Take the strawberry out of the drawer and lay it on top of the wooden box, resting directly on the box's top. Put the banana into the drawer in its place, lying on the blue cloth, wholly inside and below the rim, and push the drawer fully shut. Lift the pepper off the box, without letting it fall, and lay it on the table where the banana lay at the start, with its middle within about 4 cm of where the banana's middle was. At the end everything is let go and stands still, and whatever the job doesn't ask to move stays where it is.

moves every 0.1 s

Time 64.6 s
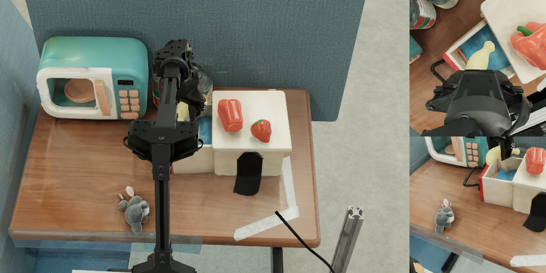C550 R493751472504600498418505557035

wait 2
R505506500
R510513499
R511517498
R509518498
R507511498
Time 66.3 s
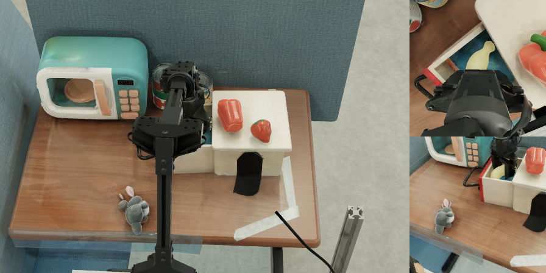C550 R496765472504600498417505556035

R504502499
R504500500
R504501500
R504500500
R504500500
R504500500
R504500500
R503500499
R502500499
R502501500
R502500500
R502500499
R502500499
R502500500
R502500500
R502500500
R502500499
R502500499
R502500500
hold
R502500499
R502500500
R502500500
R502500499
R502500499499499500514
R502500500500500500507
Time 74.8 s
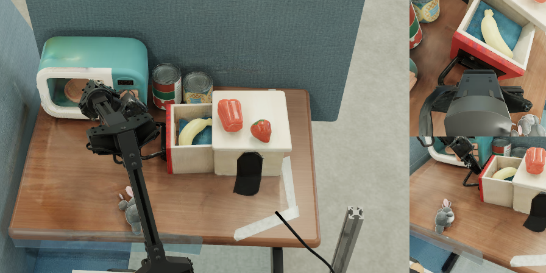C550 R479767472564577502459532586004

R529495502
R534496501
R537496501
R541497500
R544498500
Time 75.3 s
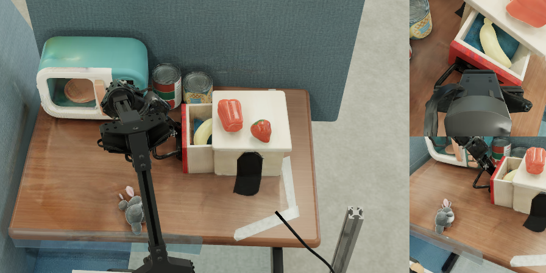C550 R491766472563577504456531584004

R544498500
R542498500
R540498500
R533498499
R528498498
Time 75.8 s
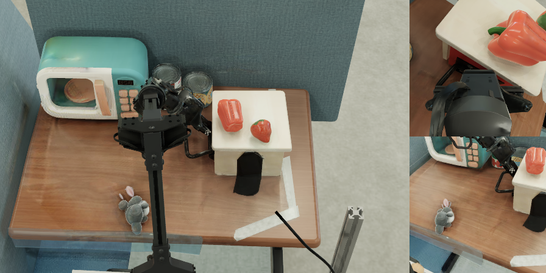C550 R506766473563577504457531585004

R520497499
R518498499
R507497499
R499496499501503499500
R498497499
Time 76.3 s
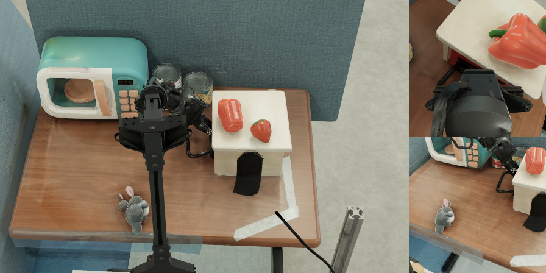C550 R507766473563578505456531584004

R496495500
R493495500
R492495501
R492495502
R492495502
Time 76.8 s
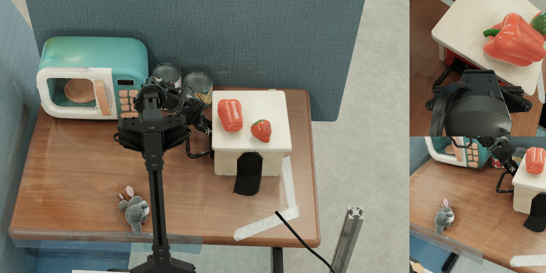C550 R506765472565576501459533585004

R494496502
R492495502
R491496501
R492496501
R494497501
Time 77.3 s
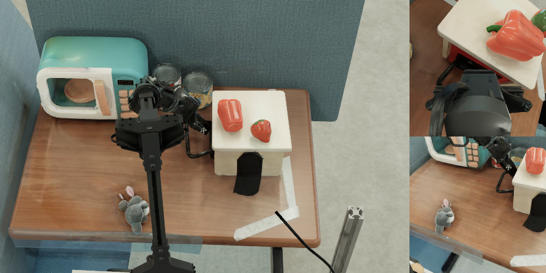C550 R504764472565576502459533585004

R496497501
R498497501
R498497501
R498498501
R498499501
R498499501
R498498500
R498498500
R498499501
R498499501
R498499500
R498498500
R498499500
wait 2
R498499500
R498499500
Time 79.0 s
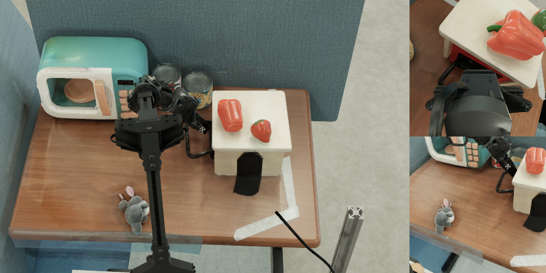C550 R504764473565576502459533585004

hold
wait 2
R498493501
R497487500
R496481501499498501500
R495478501498497501500
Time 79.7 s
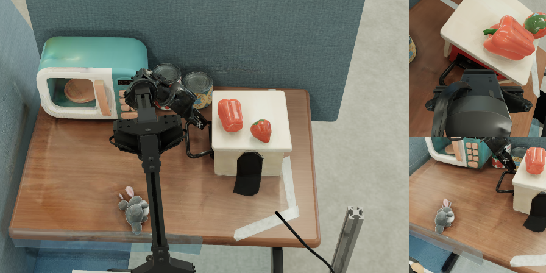C550 R502760472565576501460534585004

R499479500496493504540
R503482499492488508540
R504482499492488509530
R501482500493488508511
R504482499492488508500
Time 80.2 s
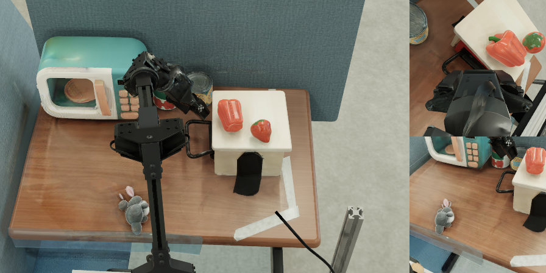C550 R499751472554584502436539567046

R505482499493488508500
R507482499493488508500
R508482498493488508500
R509484498494487508500
R511484498495487508500
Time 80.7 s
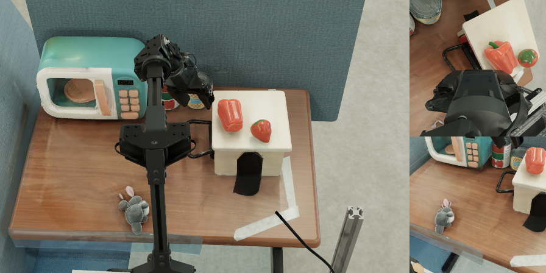C550 R500744472541591501418537545046

R514485498495487509500
R515486498496488508500
R517488497496488508500
R518490496496487508500
R519493496497487508500
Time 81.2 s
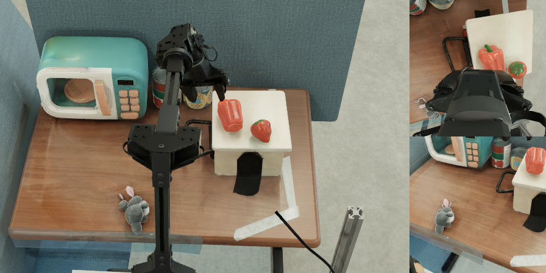C550 R506738471525597501404524514046

R520495497497486508500
R520500497497487508500
R521504497498488508500
R515504497498493505500
R514502498499494504500
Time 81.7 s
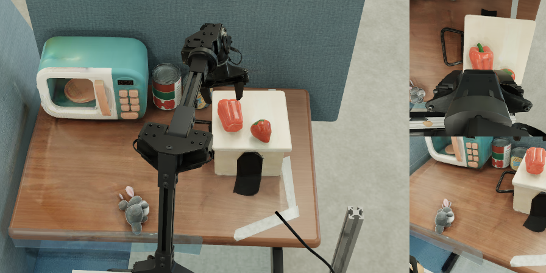C550 R512737469513599502401513492046

R512504498499491505500
R512505497499492505500
R511504497499496504500
R508506498499497503500
R507508498499495503500
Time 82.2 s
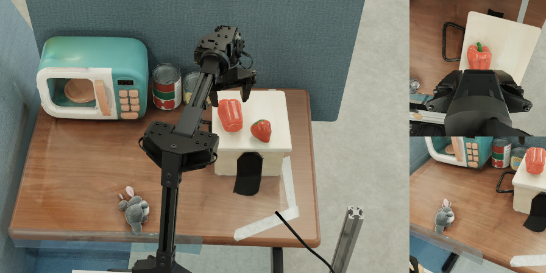C550 R515738469506600501402506480046

R506508497499495503500
R507508496499496503500
R506506498
R505505499
R503504499
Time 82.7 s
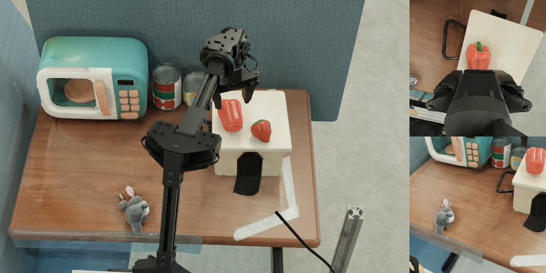C550 R516739468502600502403503474046

R503503499
R503503499
R503503499
R503503499
R503503499
R503503499
R501503500
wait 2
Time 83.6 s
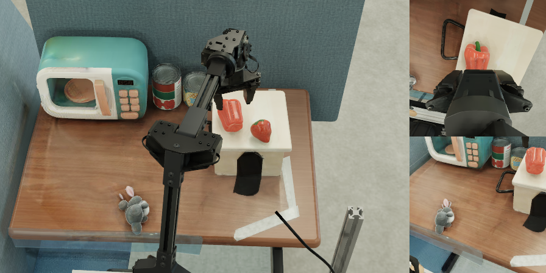C550 R517740468502600502403503474046

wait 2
R500507499
R500514498
R499517497
R500516498
R500514499
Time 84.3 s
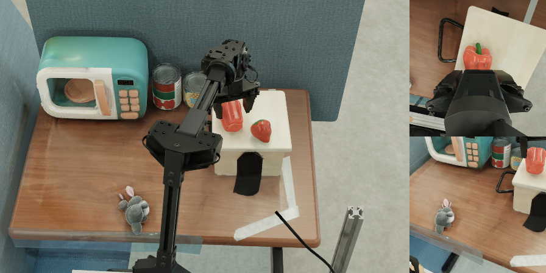C550 R517746468503600502403503474046

R500509499
R500507499
R500507500
R500509500
R500508499
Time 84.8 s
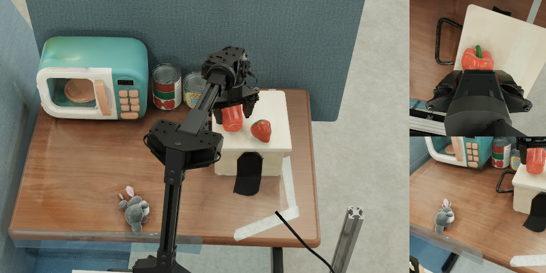C550 R517750468503600502404503474046

R500506499
R500506499
R500504500500500500479
R500502500500500500479
R500500500500500500484
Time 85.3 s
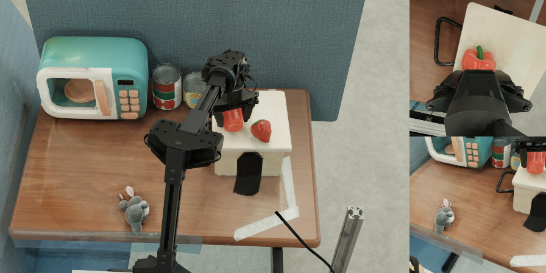C550 R517752468502600502404503474041

R500500500500500500485
R500500500500500500485
R500500500500500500486
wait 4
R500487501
R500474502
R494465496
R488459492
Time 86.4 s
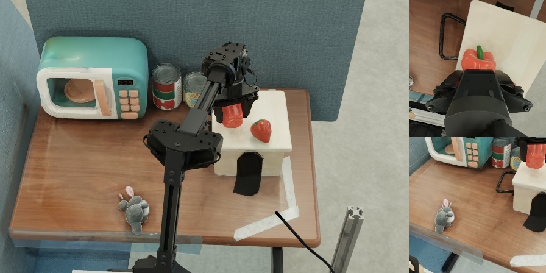C550 R516746466501600498403500474040

R482469480
R481481473
R482488473
R482501475
R482510474
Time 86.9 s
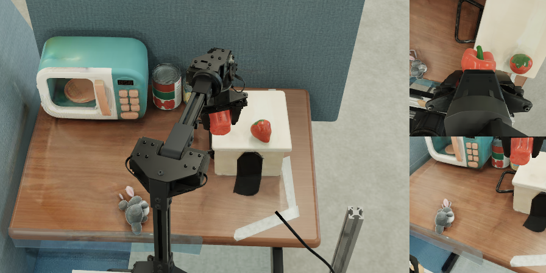C550 R509741454502600500403502475040

R481515471
R488507483
R490512488
R490523487
R487529481
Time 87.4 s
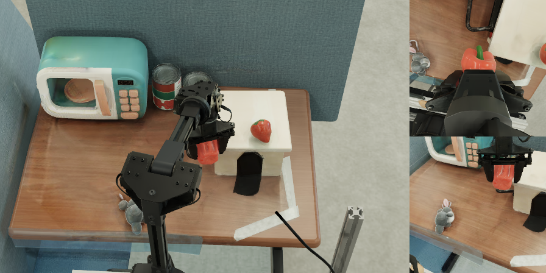C550 R503751445502600501403502475040

R491518488
R493519492
R495527494
R493534491
R494525494
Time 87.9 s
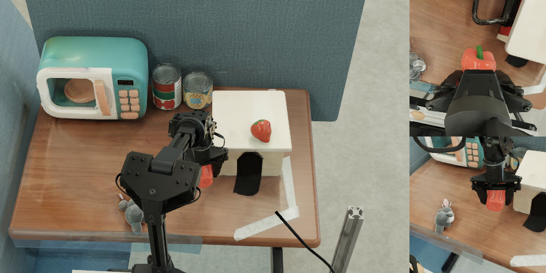C550 R501763441502600503403503474040

R496523495
R497522498
R497521497
R497517498
R497513499
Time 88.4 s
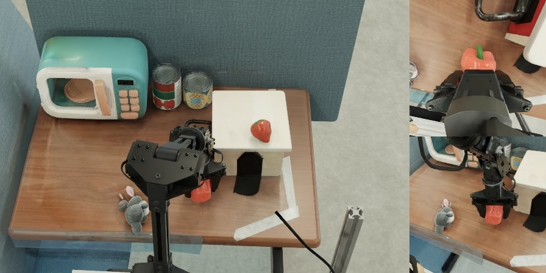C550 R500773441502600503403503474040

R497511499
R497509499
R498508499
R498506500
R498507499
